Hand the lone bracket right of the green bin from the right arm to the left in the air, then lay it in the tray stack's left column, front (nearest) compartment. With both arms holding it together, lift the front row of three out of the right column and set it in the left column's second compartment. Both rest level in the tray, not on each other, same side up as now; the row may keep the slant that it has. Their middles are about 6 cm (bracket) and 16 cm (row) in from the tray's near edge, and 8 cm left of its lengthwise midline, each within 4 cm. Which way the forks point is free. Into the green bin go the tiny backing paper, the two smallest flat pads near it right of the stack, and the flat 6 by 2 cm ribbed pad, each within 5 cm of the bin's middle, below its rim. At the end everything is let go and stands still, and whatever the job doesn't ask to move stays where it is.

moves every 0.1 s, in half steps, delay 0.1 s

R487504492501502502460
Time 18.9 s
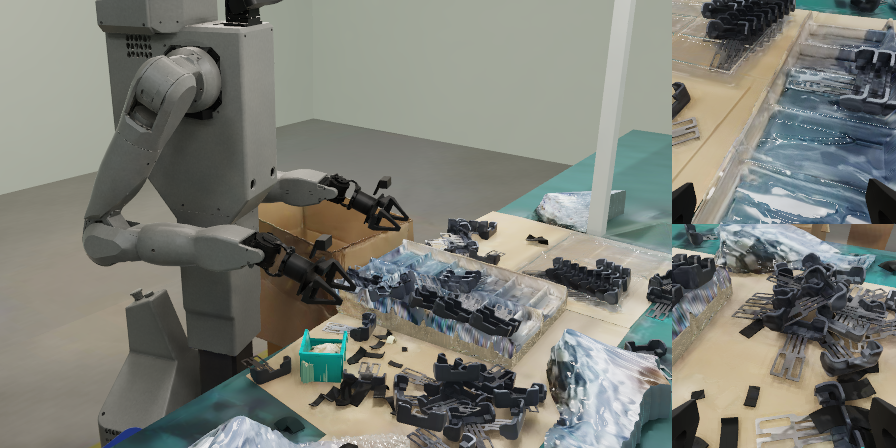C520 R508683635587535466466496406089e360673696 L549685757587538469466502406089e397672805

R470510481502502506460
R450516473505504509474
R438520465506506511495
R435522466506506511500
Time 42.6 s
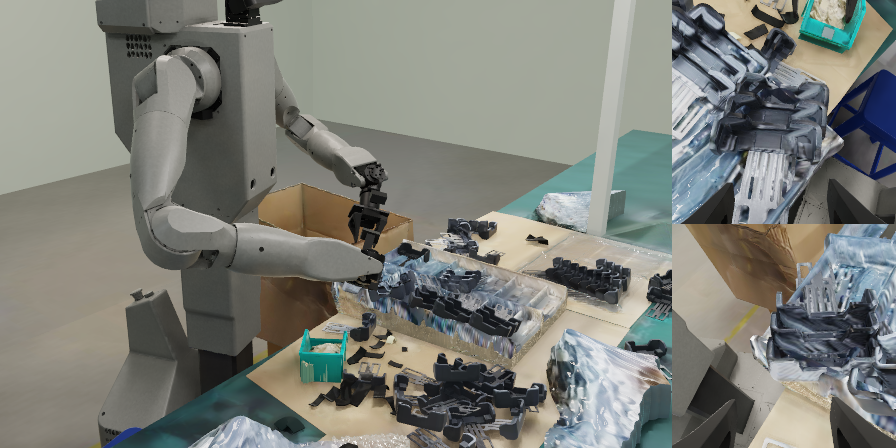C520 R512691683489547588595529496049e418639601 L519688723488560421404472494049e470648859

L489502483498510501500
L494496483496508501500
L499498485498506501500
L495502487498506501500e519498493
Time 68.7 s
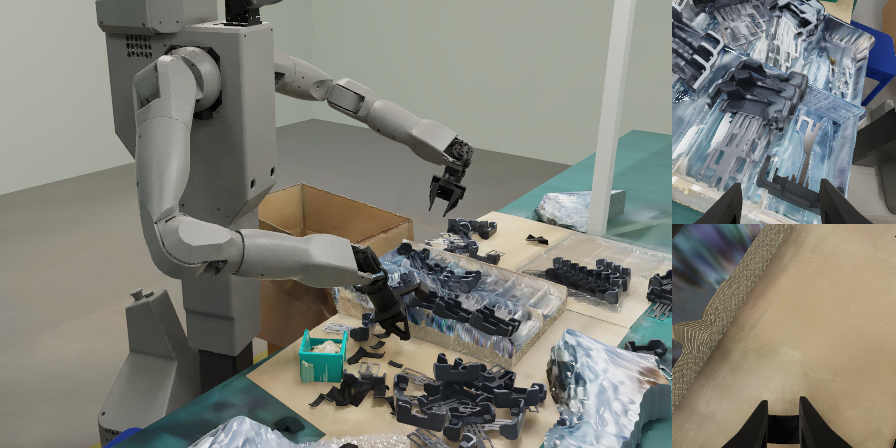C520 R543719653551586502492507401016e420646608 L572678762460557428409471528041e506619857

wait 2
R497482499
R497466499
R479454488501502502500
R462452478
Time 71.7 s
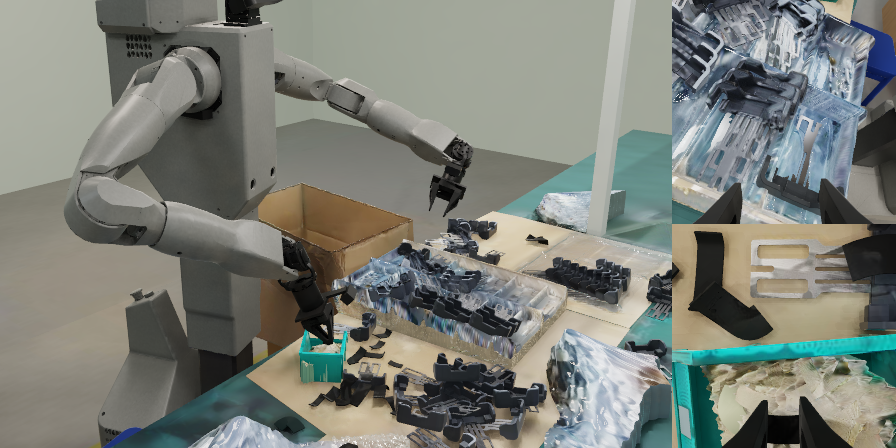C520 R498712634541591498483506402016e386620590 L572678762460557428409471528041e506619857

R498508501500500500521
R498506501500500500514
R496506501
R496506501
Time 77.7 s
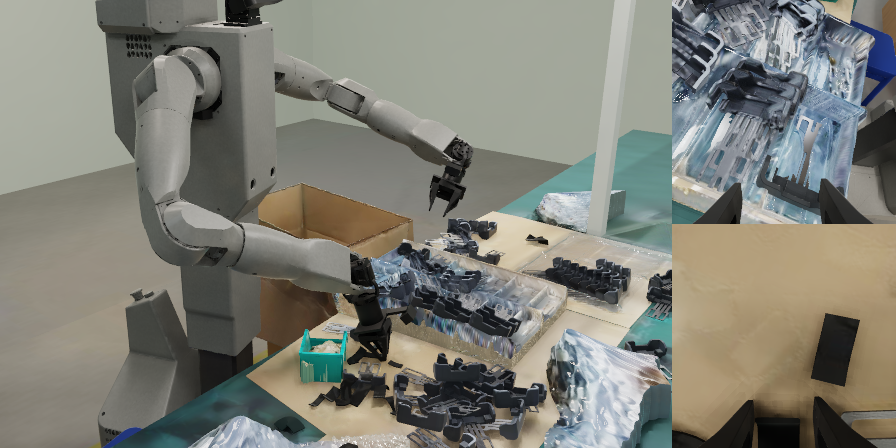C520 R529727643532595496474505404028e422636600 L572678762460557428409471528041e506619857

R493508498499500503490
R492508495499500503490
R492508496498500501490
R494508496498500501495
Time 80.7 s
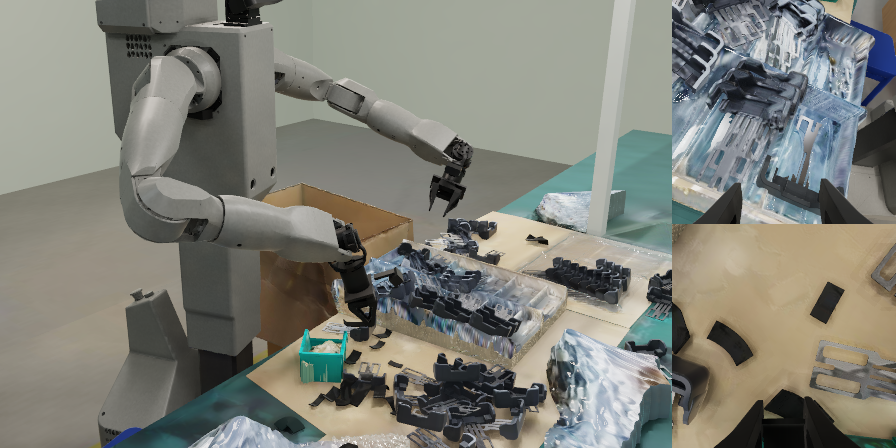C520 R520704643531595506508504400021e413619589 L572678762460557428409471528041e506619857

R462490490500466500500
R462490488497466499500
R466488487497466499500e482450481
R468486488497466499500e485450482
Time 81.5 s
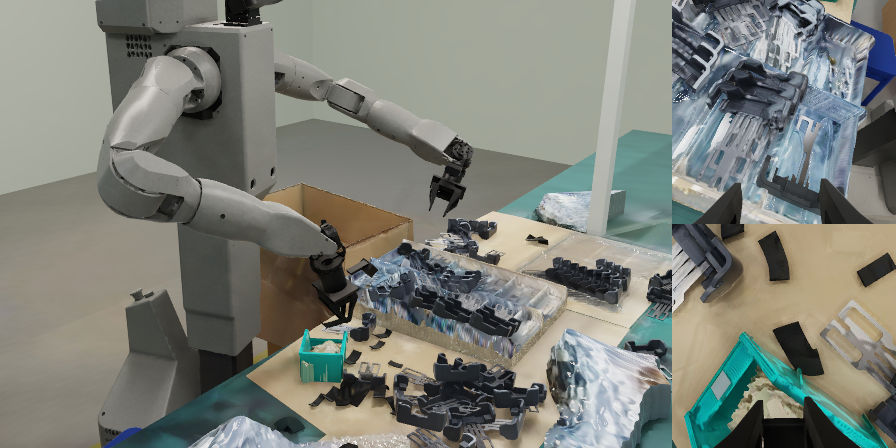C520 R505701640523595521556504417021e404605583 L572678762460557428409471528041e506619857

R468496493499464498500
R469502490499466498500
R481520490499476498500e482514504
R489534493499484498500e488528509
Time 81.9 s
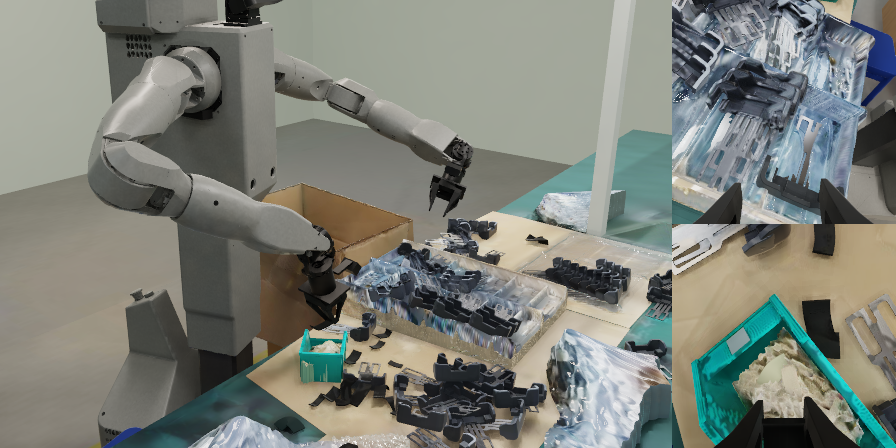C520 R498701639518595525574504433021e401603582 L572678762460557428409471528041e506619857

R487548500500488500500e493534509
R475558502501492504500
R480546509502498506500
R498526505
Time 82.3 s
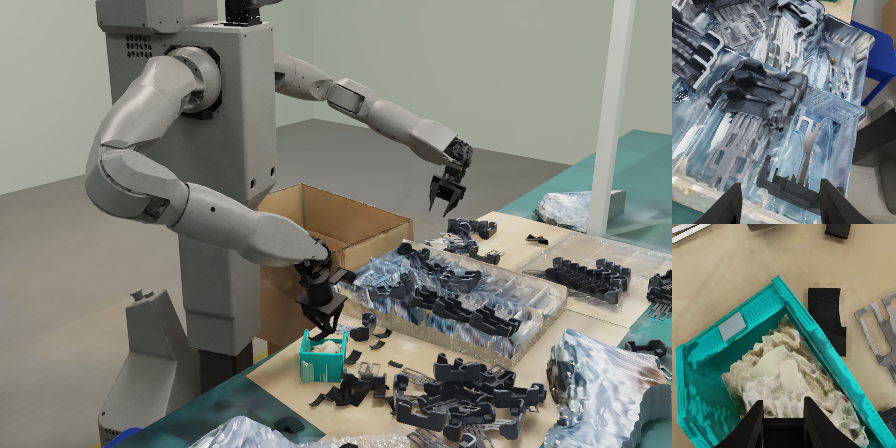C520 R494709639516595526577504436021e399606583 L572678762460557428409471528041e506619857

R507516502
R506516500
R501518502e498518505
R501518502e496520506
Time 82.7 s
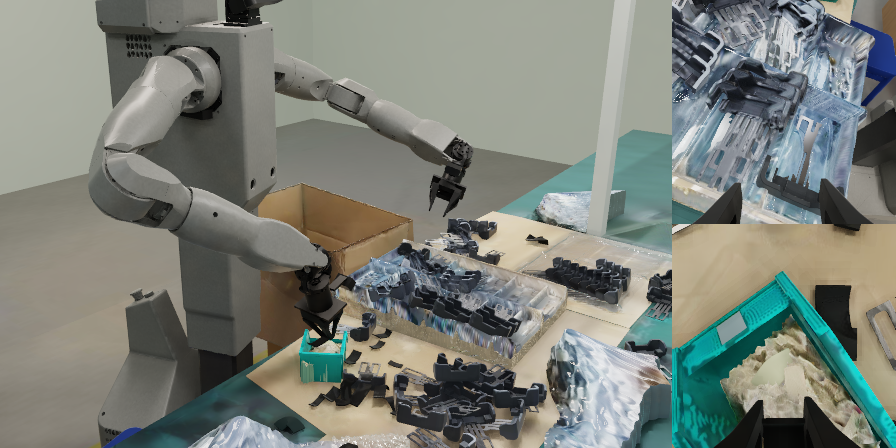C520 R497711638517595526577503436021e400608584 L572678762460557428409471528041e506619857

R493520505
R487518505501498502514
R494508502500498500511
R502502499500500500507
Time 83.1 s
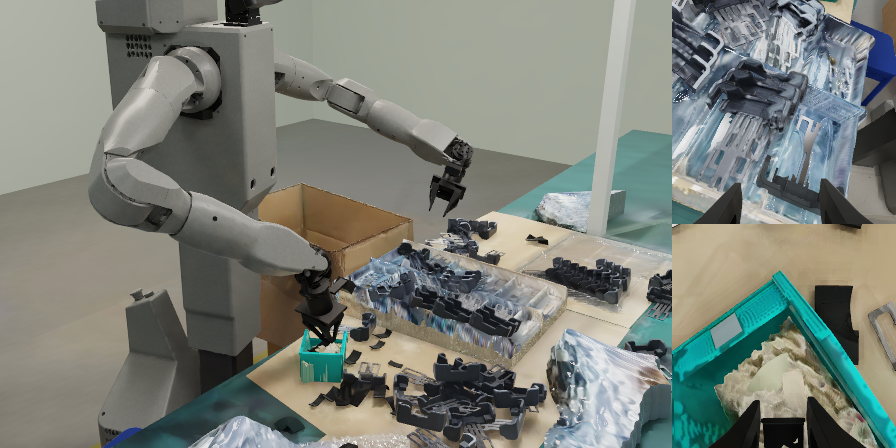C520 R496713639518595526577503436032e400610585 L572678762460557428409471528041e506619857

R501502502
hold
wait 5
R500484500
R500466500
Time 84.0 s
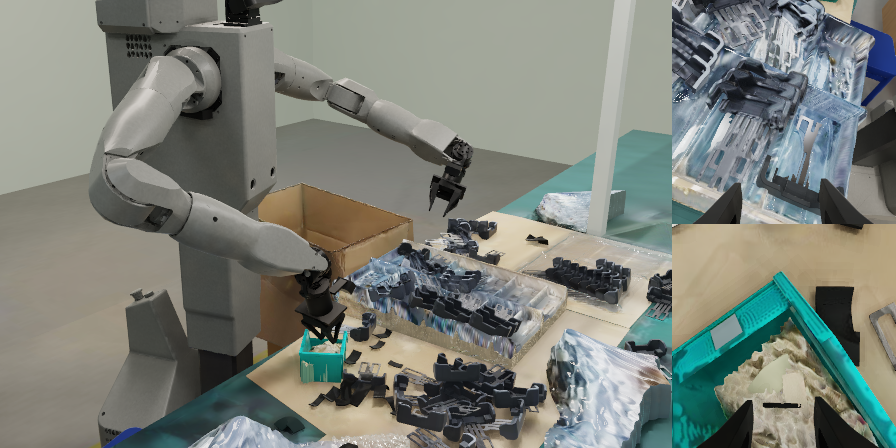C520 R496713639517595526577503436032e400610584 L572678762460557428409471528041e506619857

R506444498502504499500
R515428495501510496500
R530442489500524494500
R535466492502532493500
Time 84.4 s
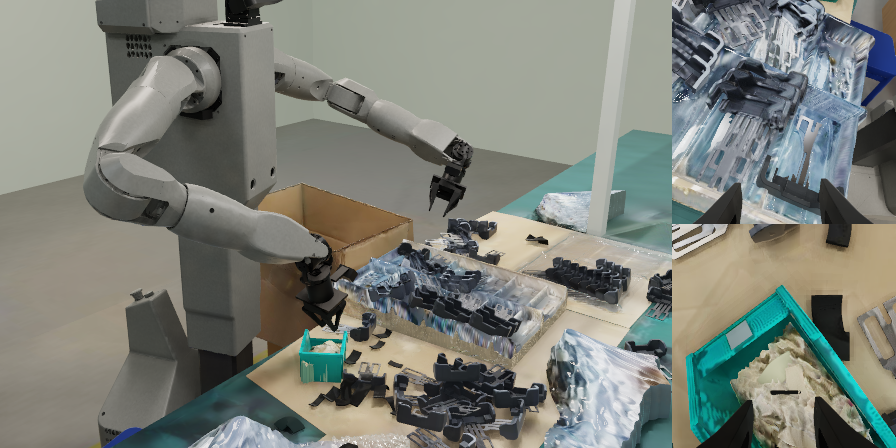C520 R499702639521594525571503430032e398608584 L572678762460557428409471528041e506619857

R533494497504536492500
R530508500504536494500
R527516505505534496500
R530514502502536495500
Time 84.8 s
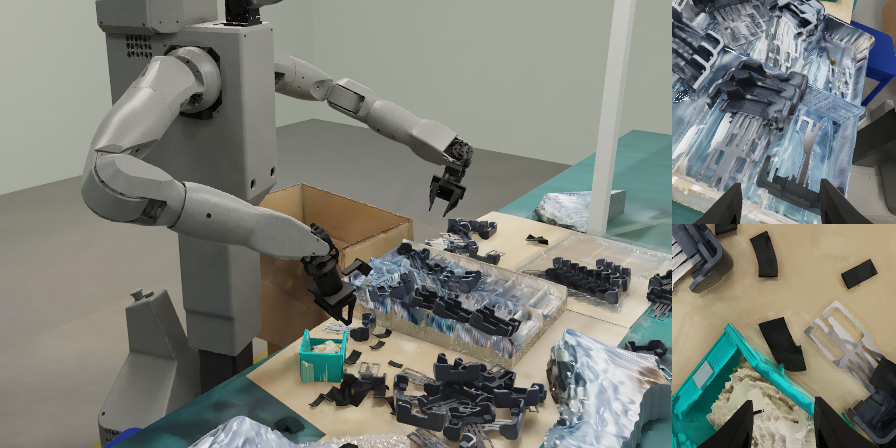C520 R506702637532593520551501414032e398610585 L572678762460557428409471528041e506619857

R536510500502536495500
R532512501504536494500
R534514500504536492500
R533514503506536494500
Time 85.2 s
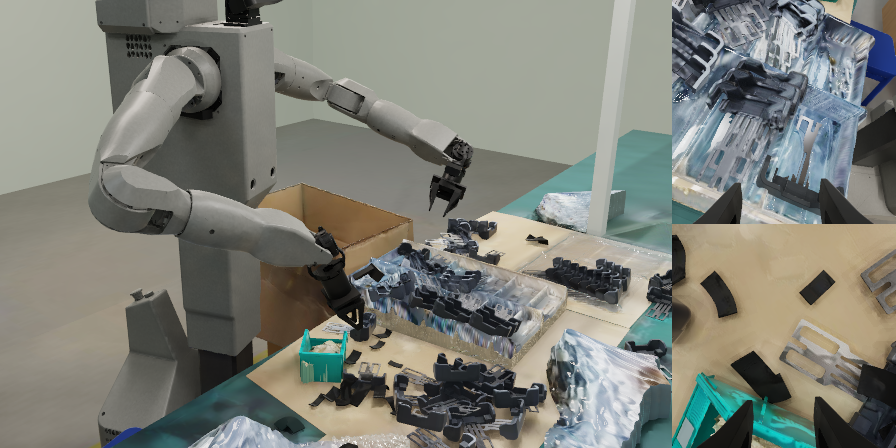C520 R514703635541590511525500403032e400616587 L572678762460557428409471528041e506619857

R535514502506534494500
R537510502504536492500
R539510501504536492500e526528514
R538510505504536494500e527532516
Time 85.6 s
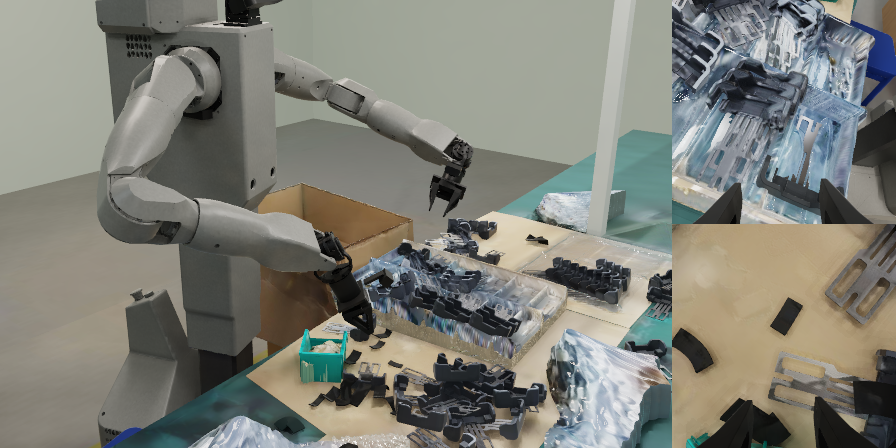C520 R521705634547588502502501400032e403621589 L572678762460557428409471528041e506619857

R540508500504536492500
R545504501505536490500
R537512502504536492500
R535514502504536494500
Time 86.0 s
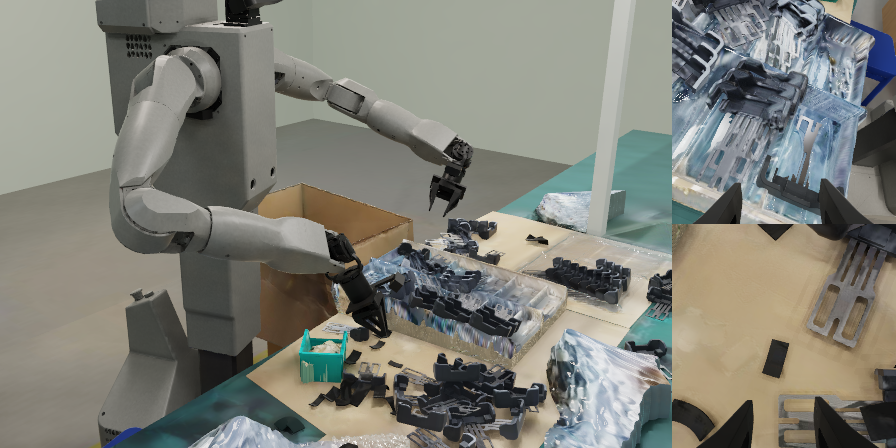C520 R529706633551585489473504404032e409629593 L572678762460557428409471528041e506619857

R534524507504532494500
R534530505504528494500
R520528503503520497500
R508526504502508499500
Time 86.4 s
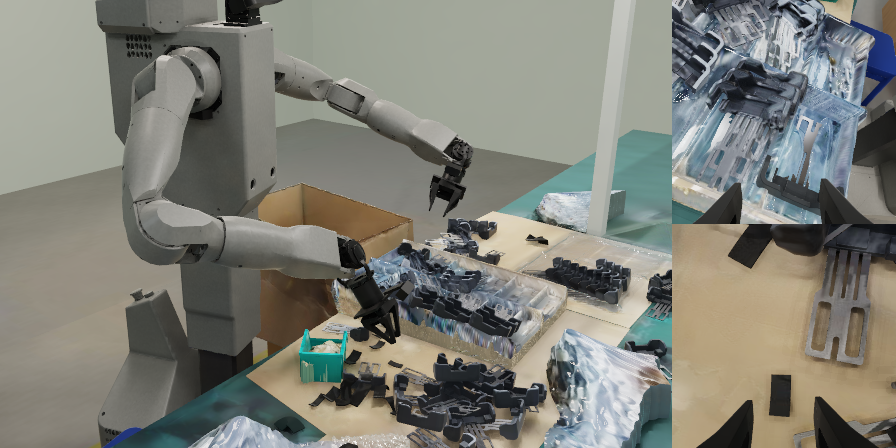C520 R535711633551584481455507411032e413635598 L572678762460557428409471528041e506619857

R505524502
R501522497
R501518496
R498516501
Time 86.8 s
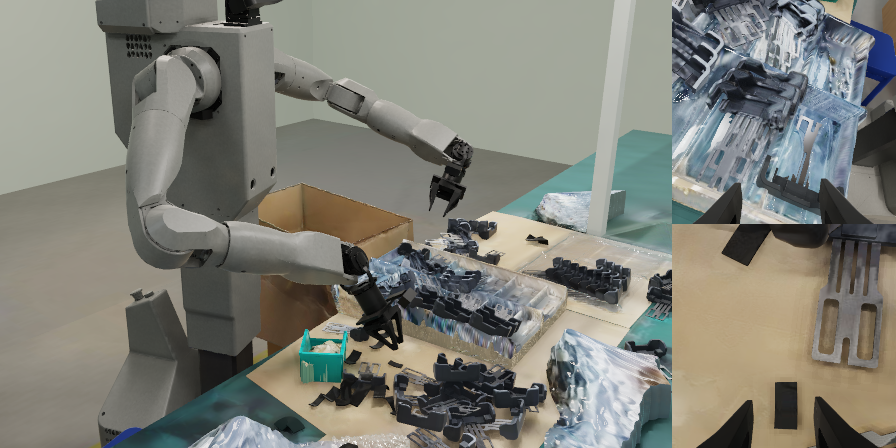C520 R536715633551584481454508412032e414638600 L572678762460557428409471528041e506619857

R500516500
R501516502
R501514502
R498510501
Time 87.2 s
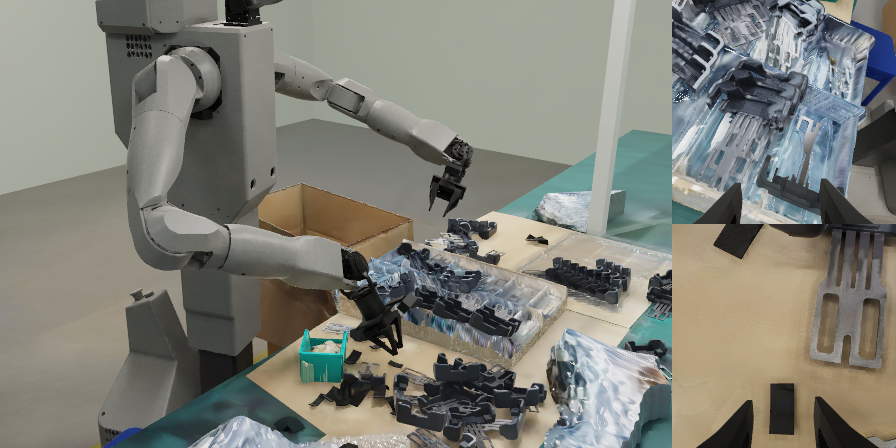C520 R536718633551584480454508412032e415639600 L572678762460557428409471528041e506619857

R500504500
hold
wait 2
R502522506
R503546508499502498500
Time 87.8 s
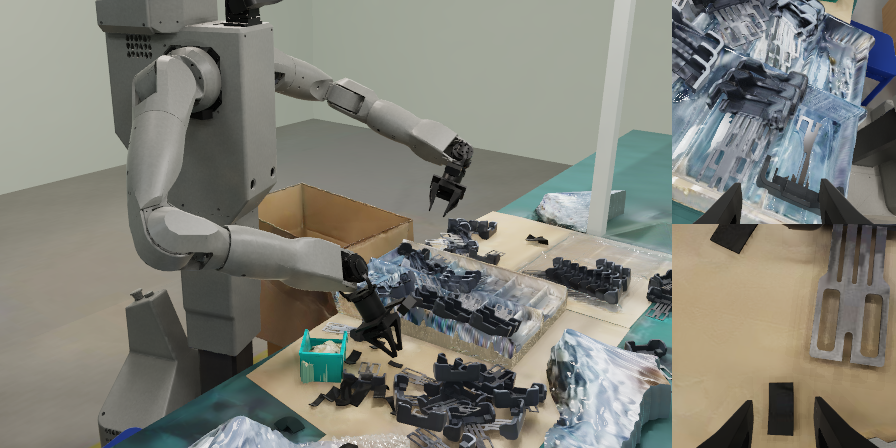C520 R537719633552583480454508412032e415640601 L572678762460557428409471528041e506619857

R499546509
R493532511
R497514503
R502508499
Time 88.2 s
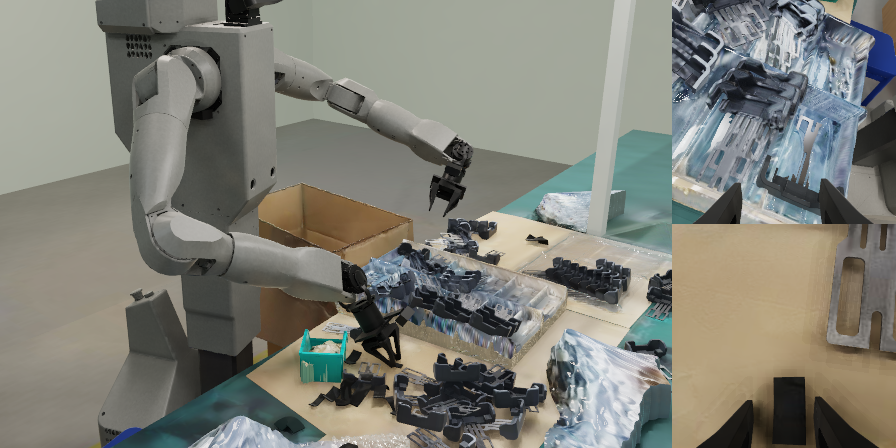C520 R536726635551584480454508412032e416642603 L572678762460557428409471528041e506619857

R502510495
R502512493
R502510493
R500500500
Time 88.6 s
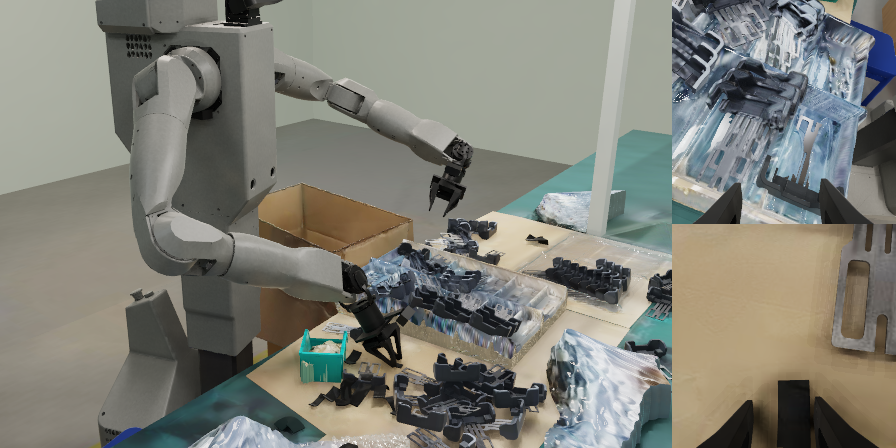C520 R536726635552583481454508412032e416643604 L572678762460557428409471528041e506619857

R500500500
R503496497
R501496496
R501494497
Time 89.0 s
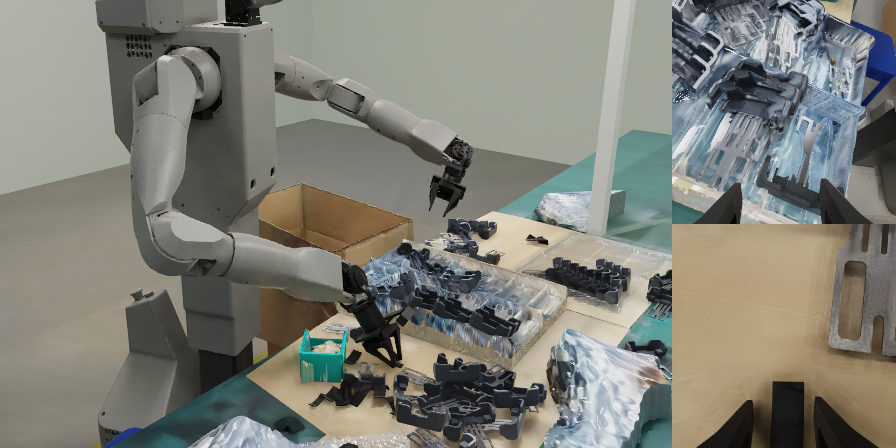C520 R536726635552583480453508412032e416643604 L572678762460557428409471528041e506619857

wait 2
R499504496
R498510490501498502500
R499512492
R500510494
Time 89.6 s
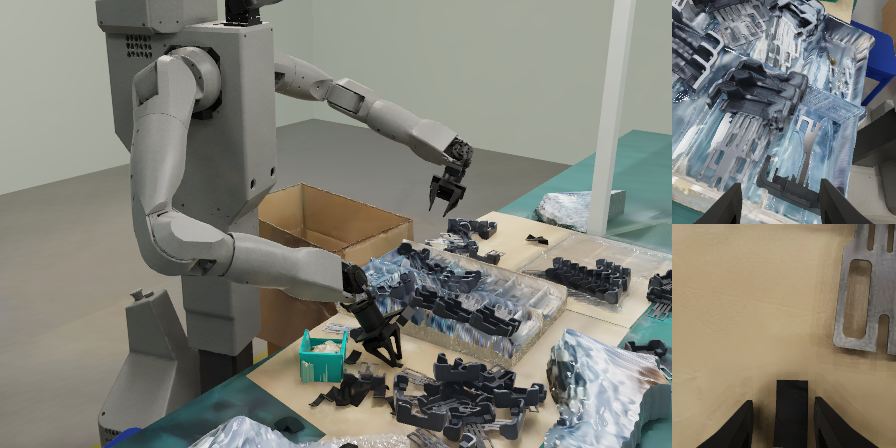C520 R536726636552583481454508411032e416643604 L572678762460557428409471528041e506619857

R500510494
R499512492
R497512491500502500495
R497510491500502500495
R497510492500500500490
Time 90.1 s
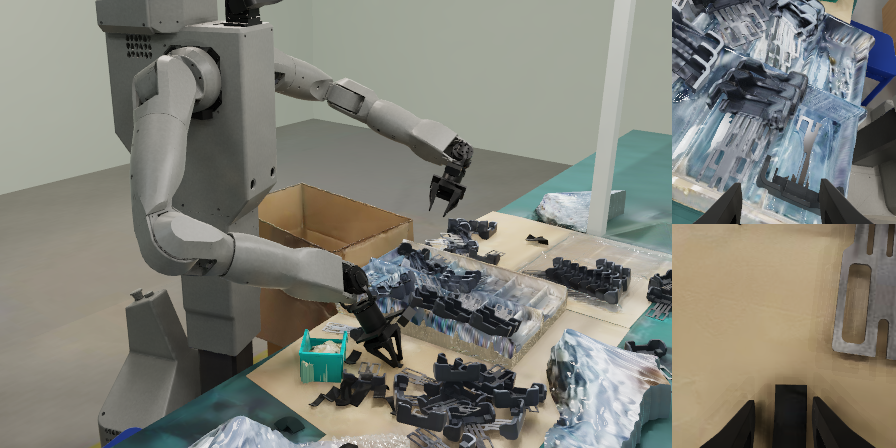C520 R537726635552583481454509412027e416642604 L572678762460557428409471528041e506619857

R493506498500500500490
R494504500501500502490
R500500500500500500491
R500500500500500500492
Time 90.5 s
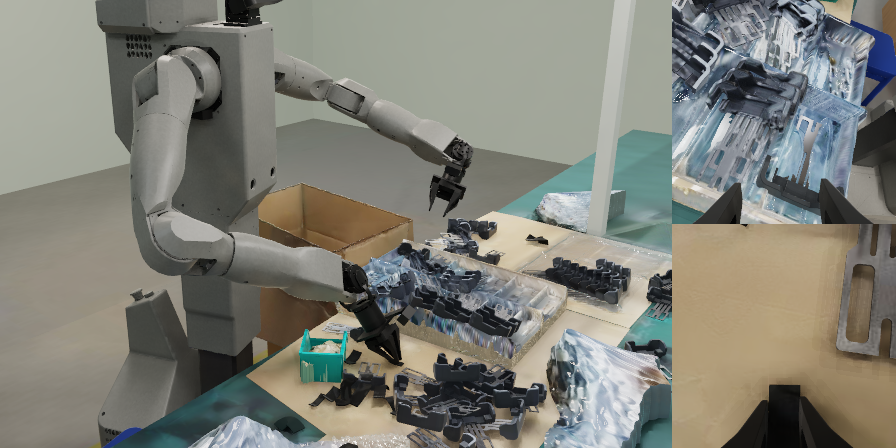C520 R537726635552583481455509411016e416642604 L572678762460557428409471528041e506619857

R501500502500500500495
R500502500500500500495
R500492500500500500505
R499484498
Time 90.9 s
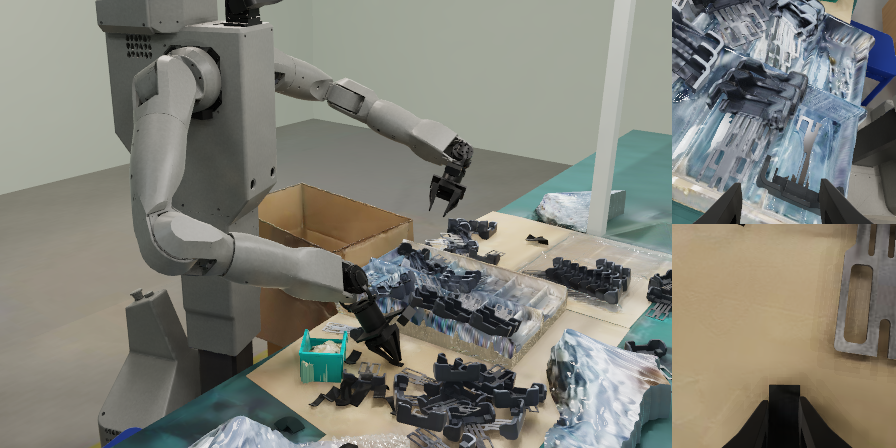C520 R537726636552583481454509411016e416642603 L572678762460557428409471528041e506619857

R500466500
R499452496
R504460494
R506478494
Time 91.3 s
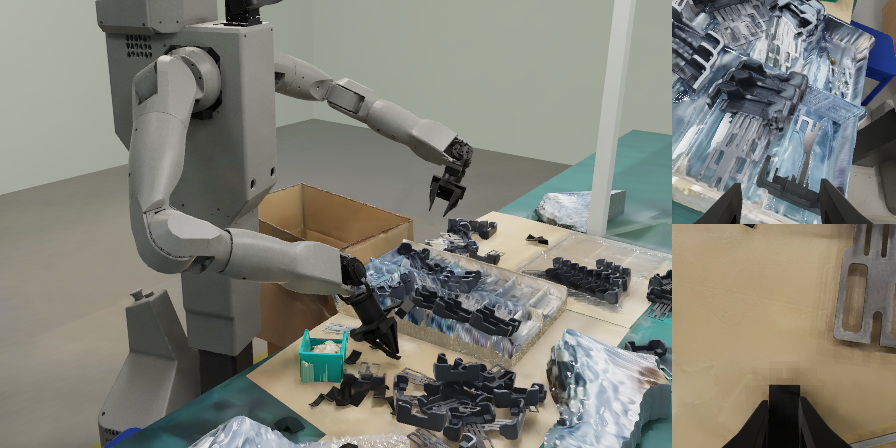C520 R536719636552583482455509411016e415641602 L572678762460557428409471528041e506619857

R501498496
hold
hold
R496486501
R496470499
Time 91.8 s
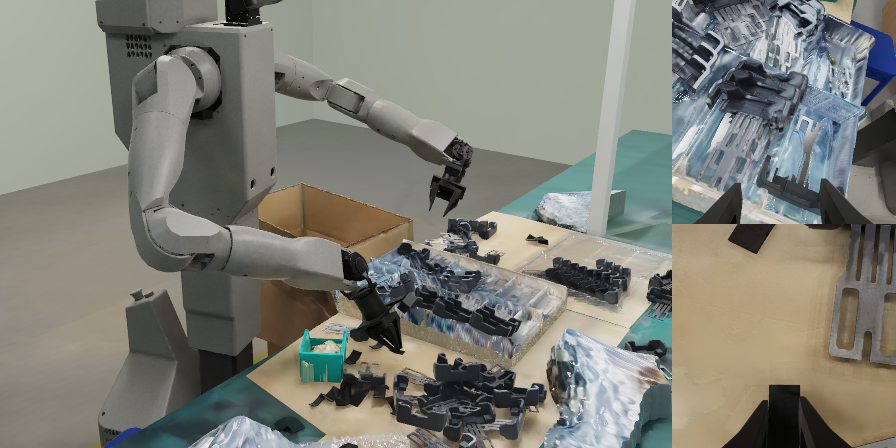C520 R537718636552583481454509411016e415639601 L572678762460557428409471528041e506619857

R479456495501500502500
R462452490501500504500
R450456484501500504500
R440470481500500506500
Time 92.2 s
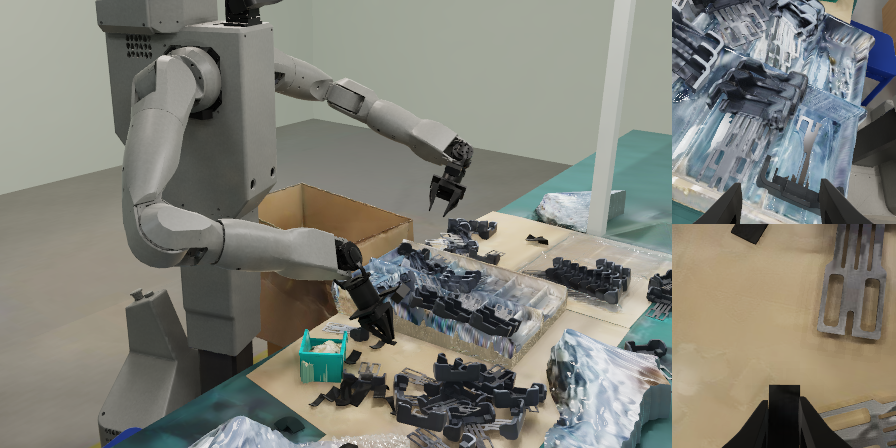C520 R530710636550585483455509411016e410635597 L572678762460557428409471528041e506619857

R433478484501500508500
R431480486501500508500
R432480488501500508500
R433476486503500508500
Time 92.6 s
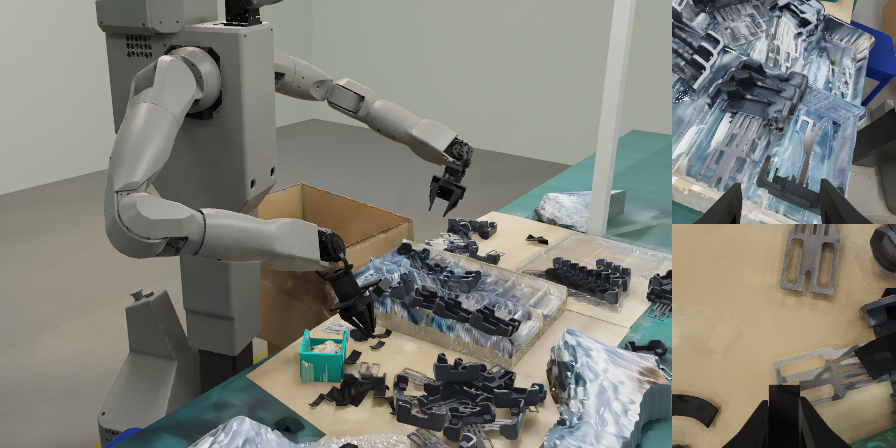C520 R517706634545588484454507411016e402627592 L572678762460557428409471528041e506619857

R435476485503500508500
R434476483500500506500
R433482486500500506500
R431488486501500508500
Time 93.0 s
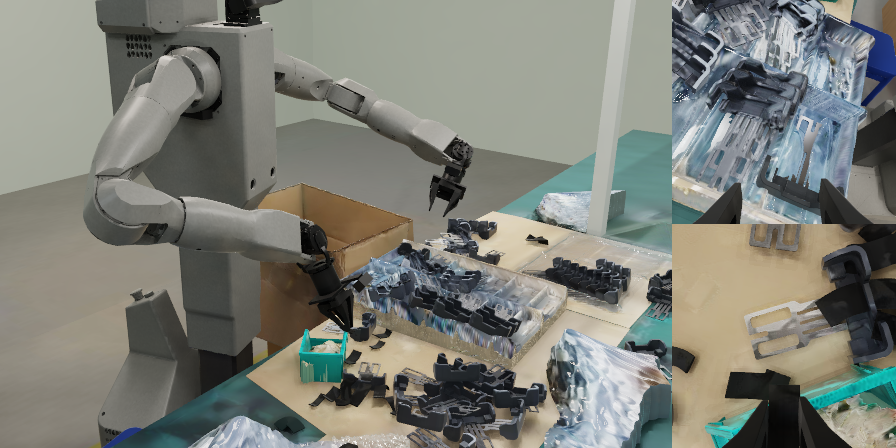C520 R505702632541590486455507411016e394620589 L572678762460557428409471528041e506619857

R458494490
R476518492
R486534497e499498498
R484542502503500501500e503502501
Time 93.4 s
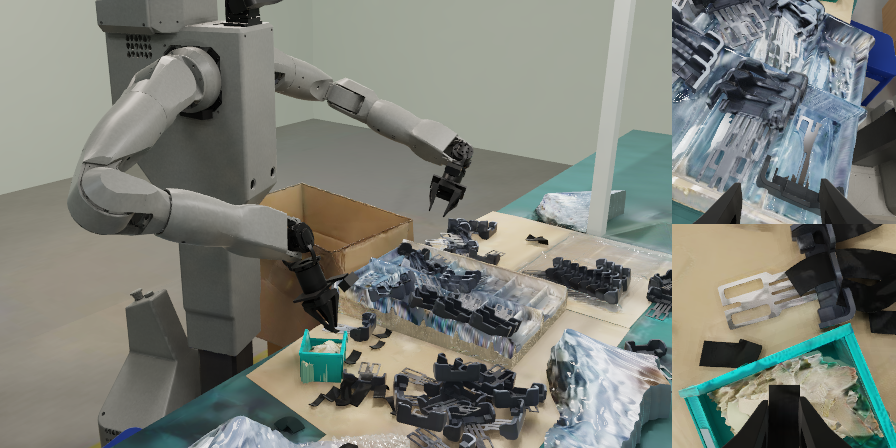C520 R498704630539591485454505411016e389615587 L572678762460557428409471528041e506619857

R492532496
R512514491
R509516497
R503518501
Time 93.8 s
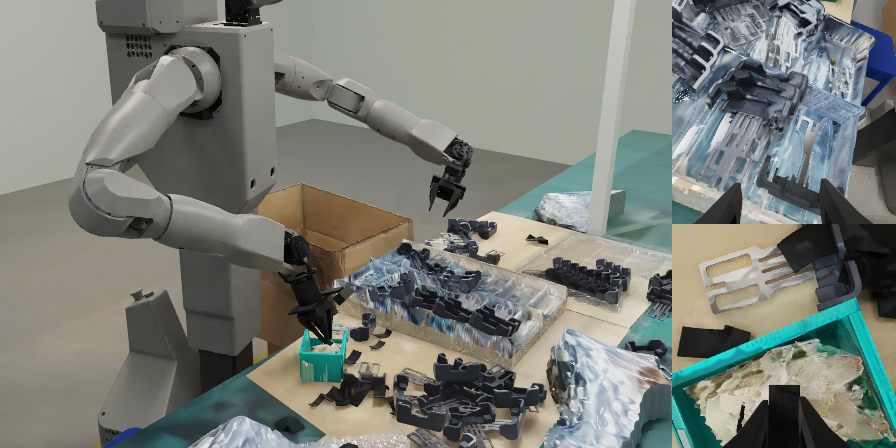C520 R496709630538591486454506411016e389616588 L572678762460557428409471528041e506619857

R503516501
R498518501
R500518500
R500514500
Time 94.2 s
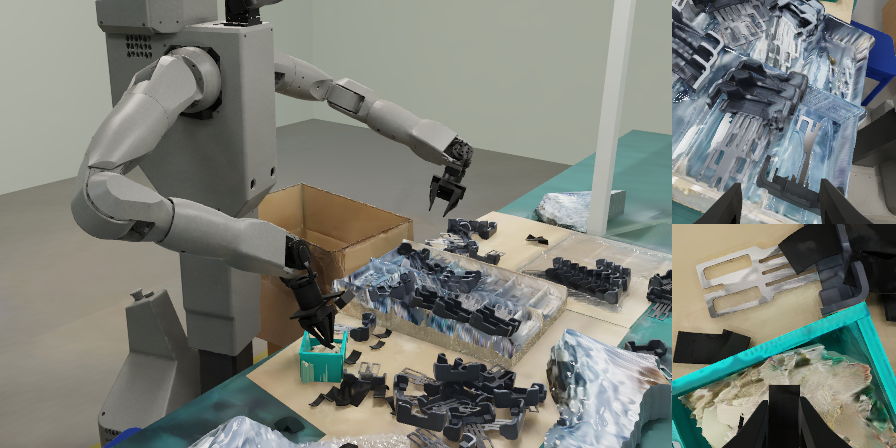C520 R497712630539591486454506411016e390618588 L572678762460557428409471528041e506619857

R500510500500502500516
R500504500500500500516
R500502500500500500511
hold
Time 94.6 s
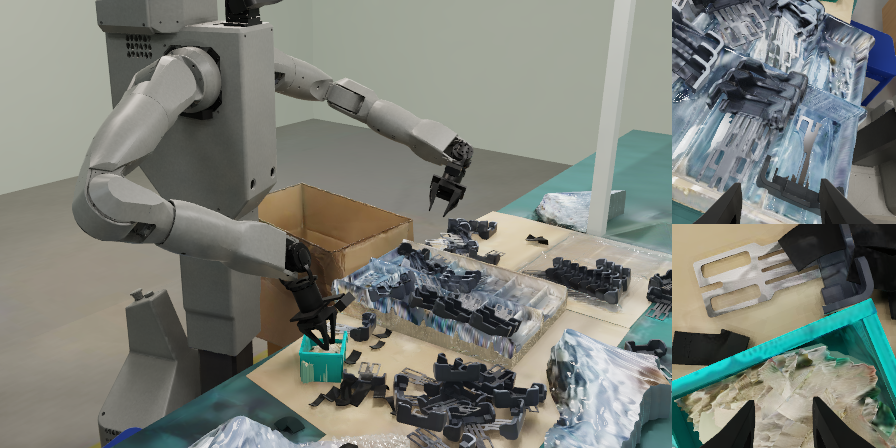C520 R497713630539591486454506412031e390618589 L572678762460557428409471528041e506619857

hold
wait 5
R500480500
R500460500
R503434501
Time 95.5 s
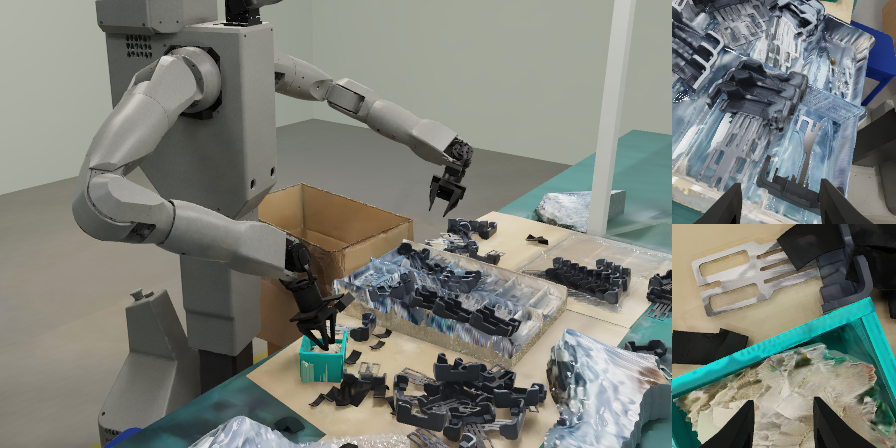C520 R496712631538592487454506412031e390617588 L572678762460557428409471528041e506619857

R508414493
R510406492
R507408495
R503442497
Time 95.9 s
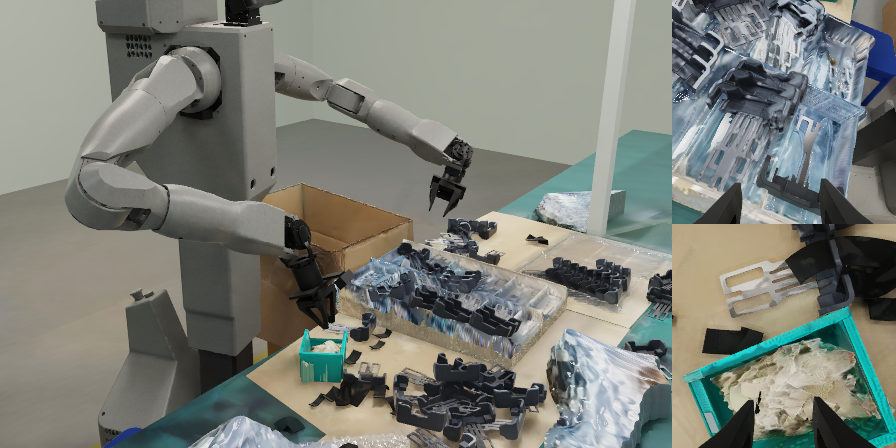C520 R497696631538592487453506412031e388612586 L572678762460557428409471528041e506619857

R503474497
R501494497
hold
hold
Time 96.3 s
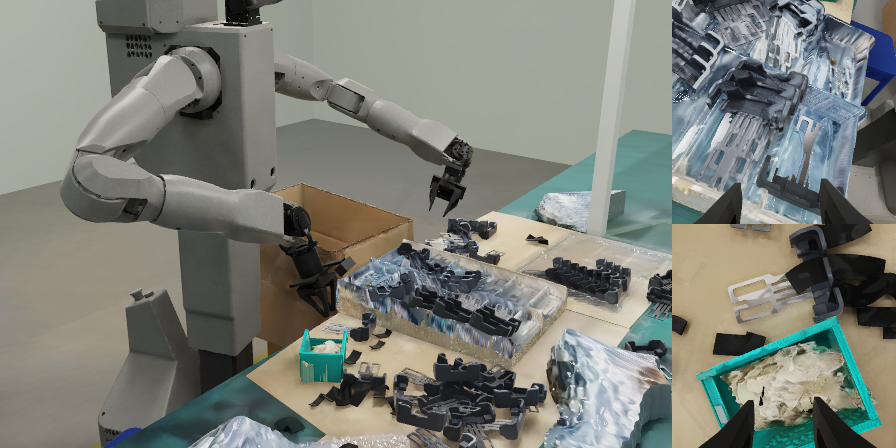C520 R497692630539591486454506412031e387609585 L572678762460557428409471528041e506619857

hold
hold
hold
hold
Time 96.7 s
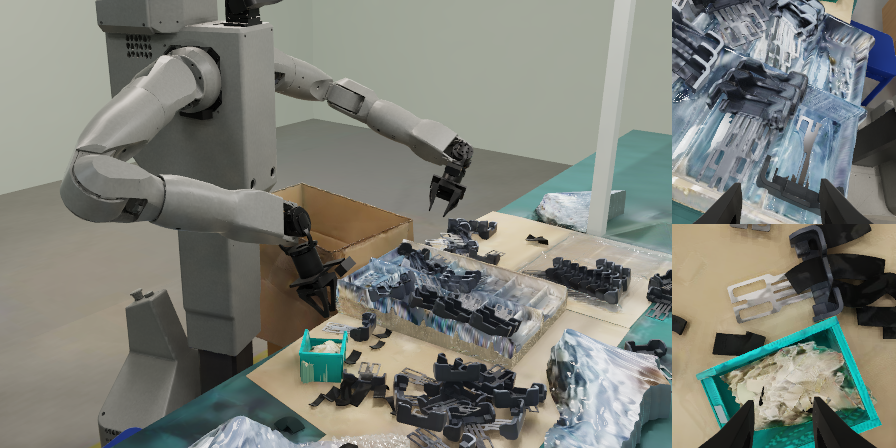C520 R497692630539591486453506412031e387609585 L572678762460557428409471528041e506619857

hold
hold
hold
hold
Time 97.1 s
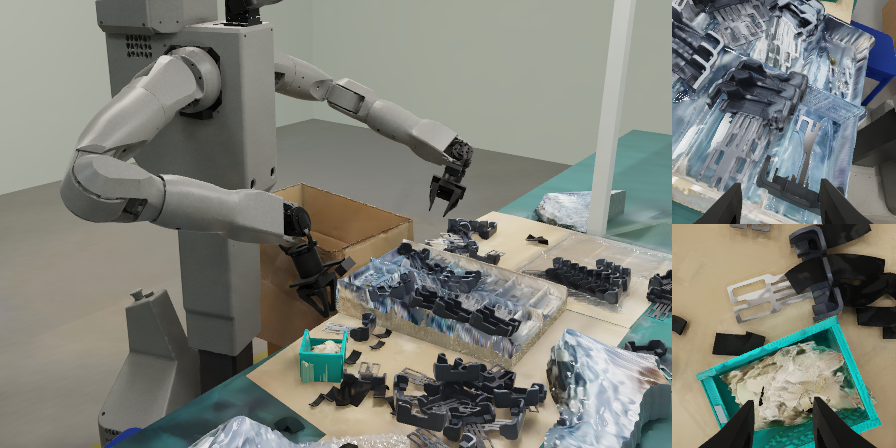C520 R497692630539591486453506412031e387609585 L572678762460557428409471528041e506619857

hold
hold
hold
hold
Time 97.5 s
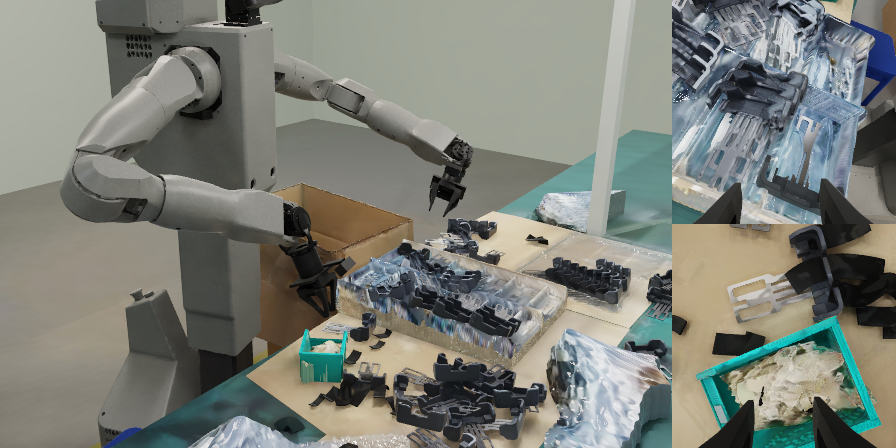C520 R497692630539591486453506412031e387609585 L572678762460557428409471528041e506619857

done
